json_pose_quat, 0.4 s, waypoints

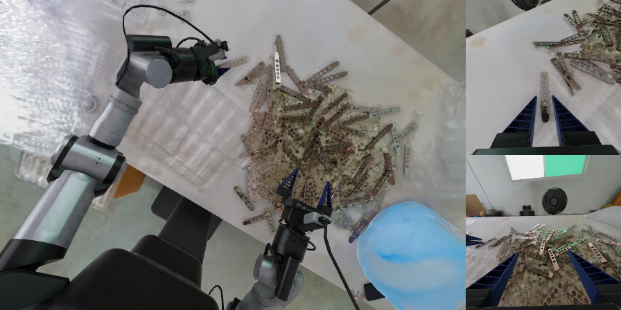R 435 -222 181, 95 13 -29, 13 -99 -4, 103. L 594 185 35, 57 -48 -67, -65 -76 -1, 34. Camera 449 70 756, -15 -10 -98, 54 -84 0
{"right": {"position": [0.435, -0.222, 0.181], "rotation": [0.055, -0.803, -0.038, -0.592], "gripper": 0.103}, "left": {"position": [0.594, 0.185, 0.035], "rotation": [0.138, 0.856, -0.318, 0.384], "gripper": 0.034}}

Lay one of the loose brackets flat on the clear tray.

{"left": {"position": [0.596, 0.183, 0.009], "rotation": [0.140, 0.858, -0.313, 0.382], "gripper": 0.000}}
